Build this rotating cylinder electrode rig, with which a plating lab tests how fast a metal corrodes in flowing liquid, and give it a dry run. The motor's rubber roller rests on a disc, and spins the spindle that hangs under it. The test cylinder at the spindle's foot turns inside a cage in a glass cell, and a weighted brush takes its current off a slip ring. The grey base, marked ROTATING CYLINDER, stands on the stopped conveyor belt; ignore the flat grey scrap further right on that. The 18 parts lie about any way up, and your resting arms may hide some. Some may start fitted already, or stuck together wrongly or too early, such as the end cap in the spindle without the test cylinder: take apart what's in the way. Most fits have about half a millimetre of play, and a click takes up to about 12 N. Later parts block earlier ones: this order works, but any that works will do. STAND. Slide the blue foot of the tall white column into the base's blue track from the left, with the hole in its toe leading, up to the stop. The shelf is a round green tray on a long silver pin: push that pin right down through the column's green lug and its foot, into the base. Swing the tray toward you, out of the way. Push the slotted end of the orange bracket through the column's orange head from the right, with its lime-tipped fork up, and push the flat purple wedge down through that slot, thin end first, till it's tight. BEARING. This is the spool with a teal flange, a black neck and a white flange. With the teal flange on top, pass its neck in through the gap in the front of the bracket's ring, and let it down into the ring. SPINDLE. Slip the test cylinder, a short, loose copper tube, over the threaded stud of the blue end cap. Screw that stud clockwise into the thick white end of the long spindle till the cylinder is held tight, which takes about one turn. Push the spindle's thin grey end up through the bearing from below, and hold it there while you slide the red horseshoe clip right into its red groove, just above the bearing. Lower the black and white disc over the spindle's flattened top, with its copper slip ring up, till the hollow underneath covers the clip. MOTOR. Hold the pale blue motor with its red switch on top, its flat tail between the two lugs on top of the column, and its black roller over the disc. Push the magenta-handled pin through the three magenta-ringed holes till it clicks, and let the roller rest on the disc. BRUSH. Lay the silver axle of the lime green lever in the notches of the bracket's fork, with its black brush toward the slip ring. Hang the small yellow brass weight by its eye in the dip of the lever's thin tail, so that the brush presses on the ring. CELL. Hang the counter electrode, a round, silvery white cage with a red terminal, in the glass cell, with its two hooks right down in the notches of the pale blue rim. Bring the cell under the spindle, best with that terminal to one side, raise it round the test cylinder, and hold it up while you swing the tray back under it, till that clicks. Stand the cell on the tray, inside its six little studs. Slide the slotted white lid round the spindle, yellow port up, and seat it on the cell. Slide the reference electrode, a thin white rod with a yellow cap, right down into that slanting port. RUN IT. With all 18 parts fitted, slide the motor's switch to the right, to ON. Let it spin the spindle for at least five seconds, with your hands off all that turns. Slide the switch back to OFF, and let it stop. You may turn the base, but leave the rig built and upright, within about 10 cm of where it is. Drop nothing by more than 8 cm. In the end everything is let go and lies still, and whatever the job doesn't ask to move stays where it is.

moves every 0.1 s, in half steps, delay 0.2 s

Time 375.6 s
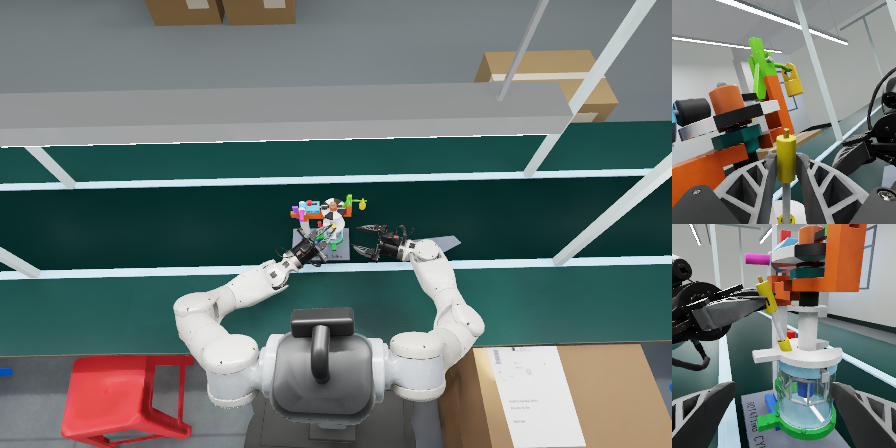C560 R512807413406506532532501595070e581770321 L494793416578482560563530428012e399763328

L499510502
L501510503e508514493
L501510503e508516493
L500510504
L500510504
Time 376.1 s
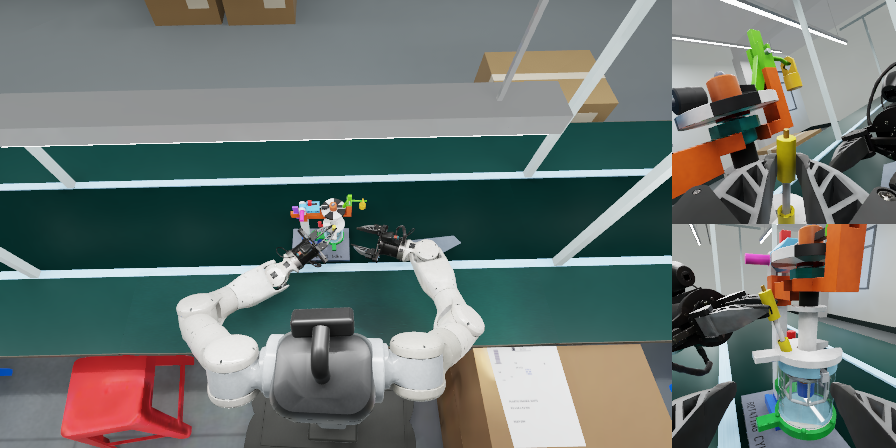C560 R512807413406506532532501595070e581770321 L494795417578482560563529428012e400764327

L501508503
L499508502
L499508502
L501510503
L501510503
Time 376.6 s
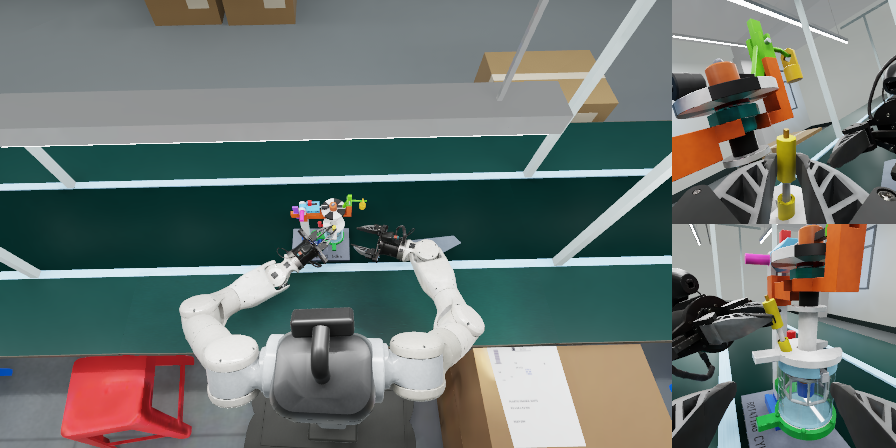C560 R512807413406506532532501595070e581770321 L494797418578482560563529428012e402766327

L501508503
L499510502
L499510502e509516491
L501512503e509516491
L500510504
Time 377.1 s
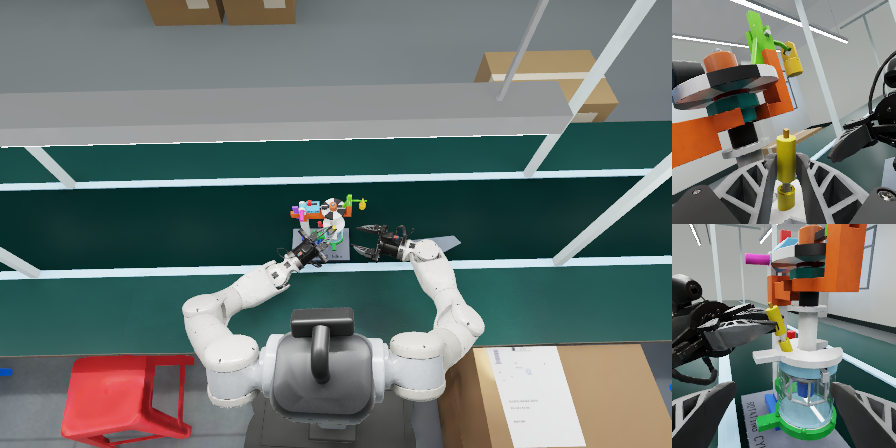C560 R512807413406506532532501595070e581770321 L495799418578482560562530428012e403767328

L499504502
hold
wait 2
L500500500502500501514
L500500500502500501514
L499500502500500500511
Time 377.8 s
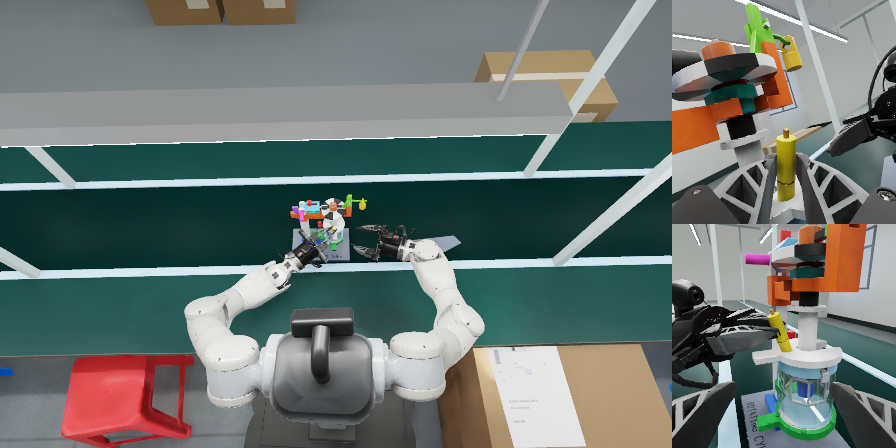C560 R512807413406506532532501595070e581770321 L495800419578482560562530428014e404768327

hold
hold
hold
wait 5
R501486489499504497480 L480504482
R502472480496508495480 L458510465
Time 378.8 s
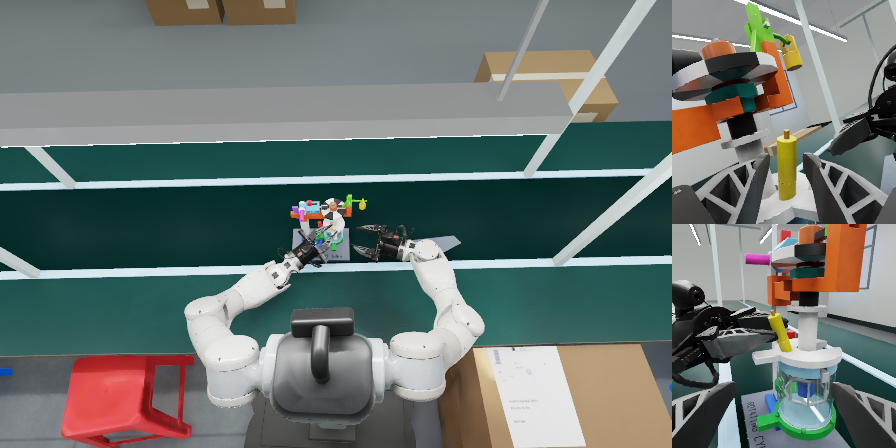C560 R512807413406506532532501595070e583769319 L494800419578482560562530428025e402768325

R502462471496508495469 L442512447492492498500
R499460470497506498479 L444506432486486497500
R491430458490518492488 L458494424478480495517
R484400450483532486500 L467484427472476493517
R456392455482536483500 L476478427471476491528
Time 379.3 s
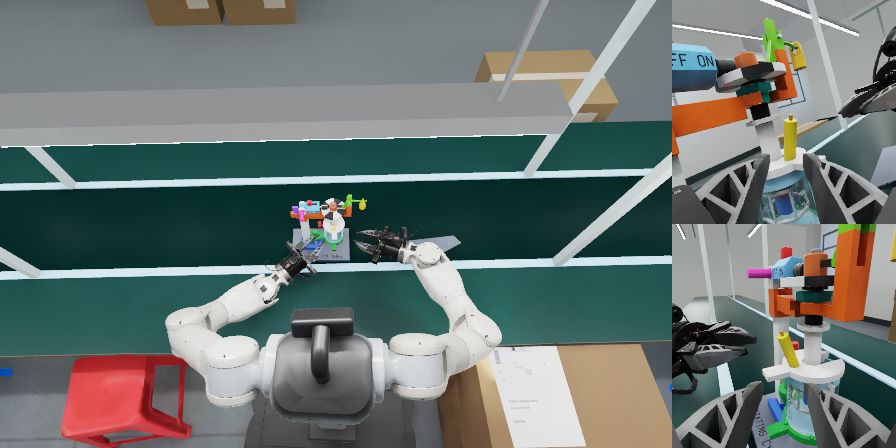C560 R513797408411514544545504589031e592764311 L480802407571487570570523433032e391764316

R434406475480540482500 L474478431473476492520
R427414492478542481500 L477482435474478493518
R427414500480542482500 L477482439476478494509
R424412506482542483500 L485488453482484495507
R423412510481544480500 L492492466486490497500
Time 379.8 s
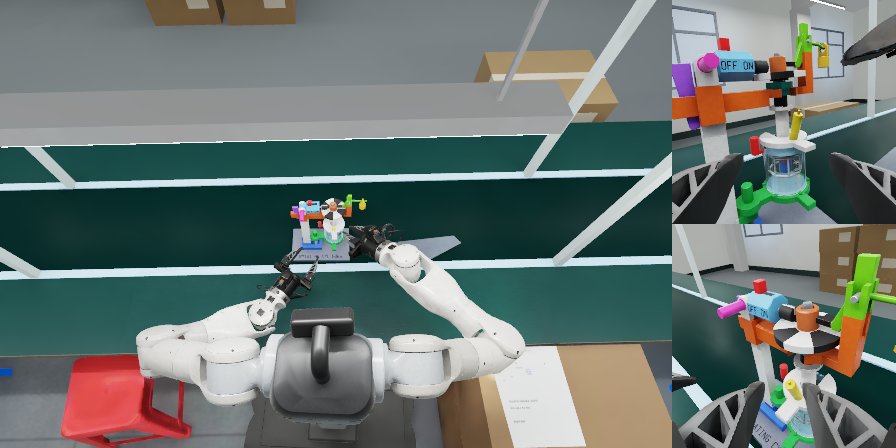C560 R501776405440541569578510562030e594760309 L472798391552502585585504448066e380757303

R413424529479548479500e305542657 L496500482492494498500
R397434546475552475500e290482681 L502500492
R394464560479544472500e327428676 L502502497
R393486569481538473500e356396656
R422496558489522478500e406406599
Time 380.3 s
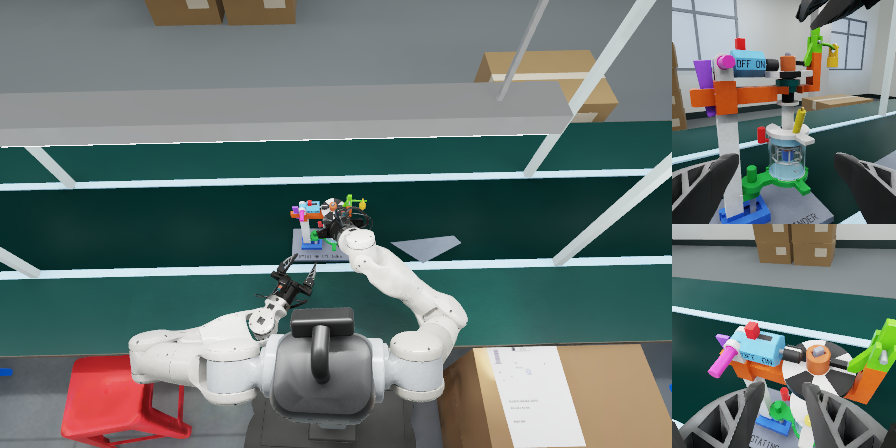C560 R486766413472558576595509529030e567769332 L471796387548506587588500452069e378754300

R467504543496512486500
R493506521498506495500
R497502505e499490506
hold
R503500502
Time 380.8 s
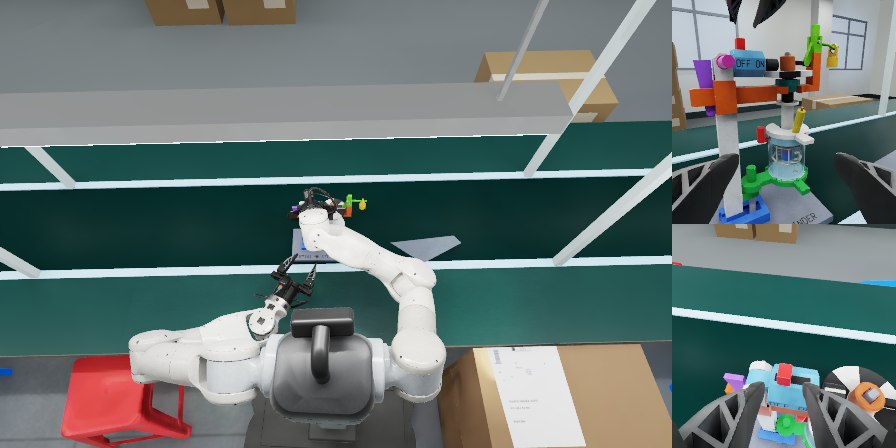C560 R474766422486565575598500518030e550756350 L471796387548506587588500452069e378754300

hold
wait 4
R498512515
R496524528
R497530535
R493530533500498500500e502484508
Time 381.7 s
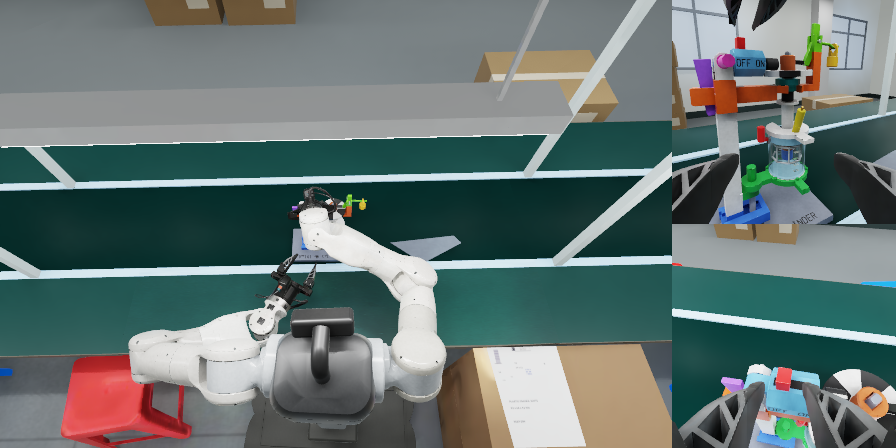C560 R474769425486565575598500518030e550755350 L471796386548506587588500452069e378754300

R497518519500498500470e507484508
R505504507501500498470
R500500500500500500484
R498500499500500500488
R498500499500500500488
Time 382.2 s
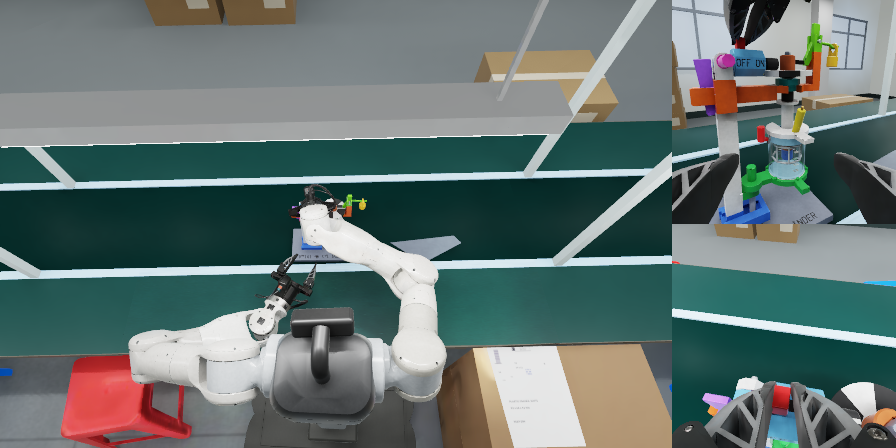C560 R474773429486565575598500519013e551753351 L471797386548506587588500452069e378754300

R498500499500500500488
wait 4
R504500500
R511498501
R516498500
R520498502
R520498502e521486503
R518498501e523484504
R512498502
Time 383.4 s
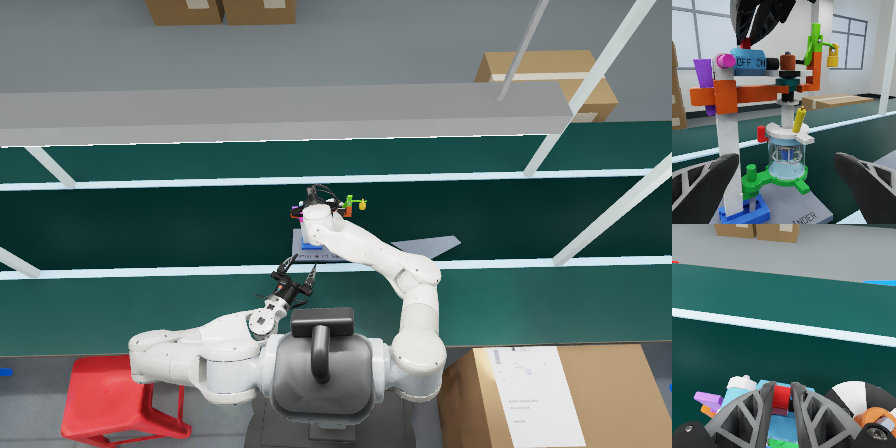C560 R477772429485565575598501519013e553753351 L471797386548506587588500452069e378754300

R503498502
R503498502
R505498503
R505498503
R503498502
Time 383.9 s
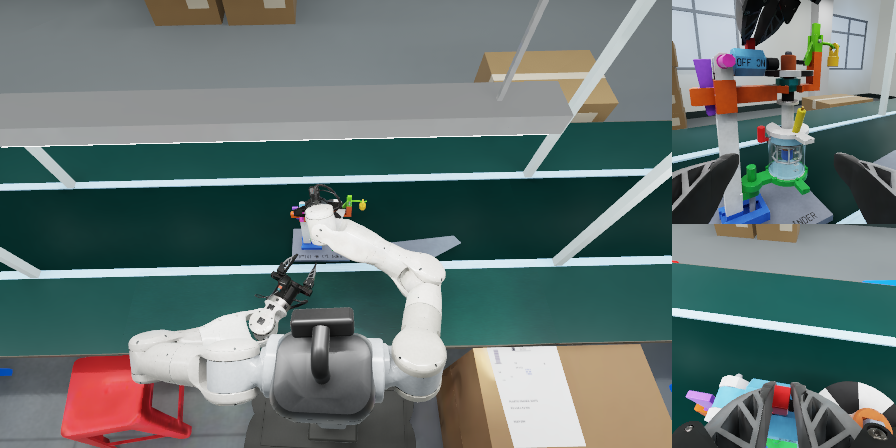C560 R477772429485565575598500519013e555751351 L471797386548506587588500452069e378754300

R503498502
R503498502
R503498502
R503498502
R502498501501500498514
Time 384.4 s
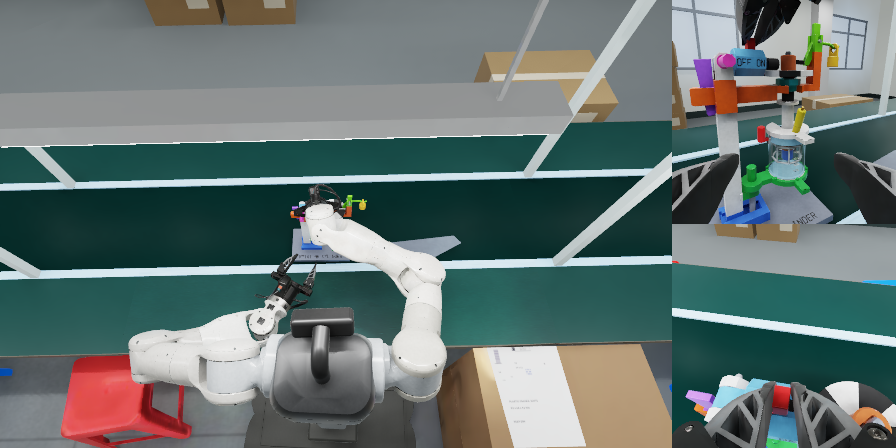C560 R478772429485565575598500519013e555751351 L471797386548506587588500452069e378754300

R500498500
R497498501500500500511
R491502500
R492502498e500488504
R492502498e503488504
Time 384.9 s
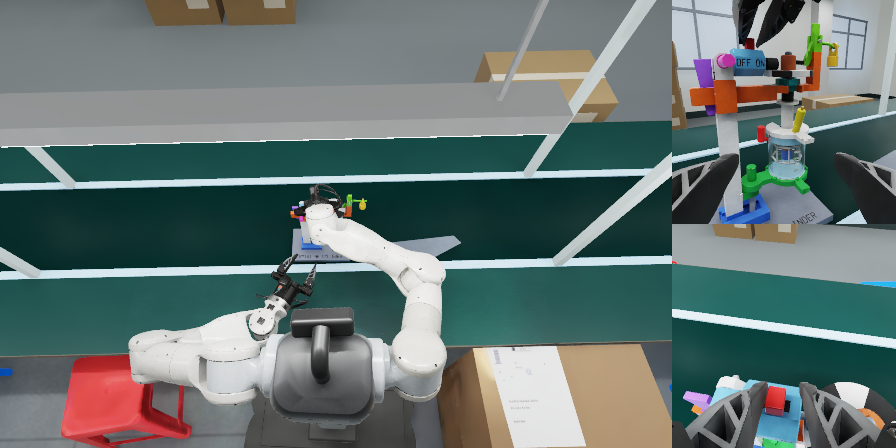C560 R478772429486565575598500518026e555751351 L471797386548506587588500452069e378754300

hold
R497502498
R497502498
R497502498
R497502498
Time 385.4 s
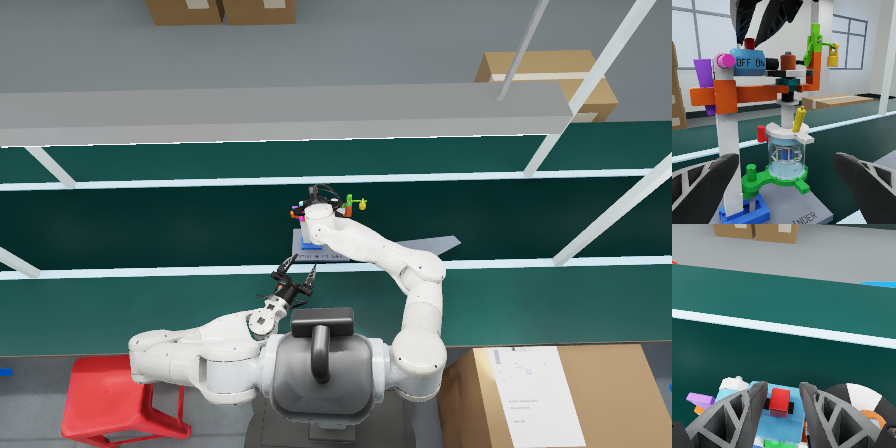C560 R477772429486565575598500519026e556750352 L471797386548506587588500452069e378754300

hold
hold
hold
hold
hold
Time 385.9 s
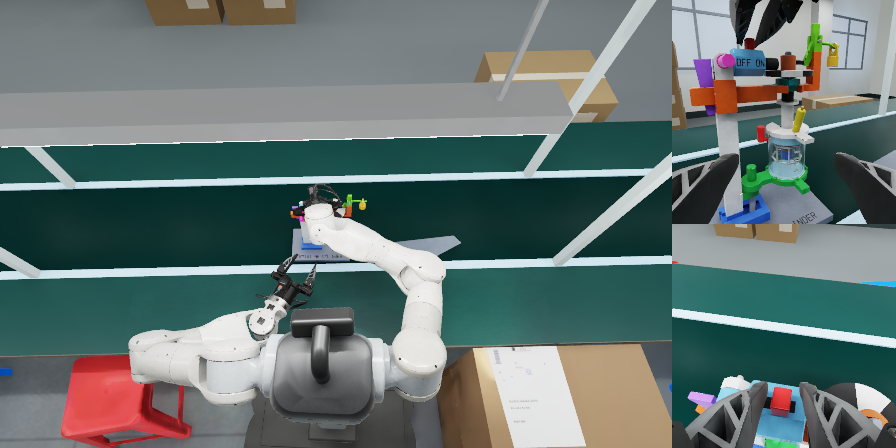C560 R477772429486565575598500519026e555750352 L471797386548506587588500452069e378754300

hold
hold
hold
hold
hold
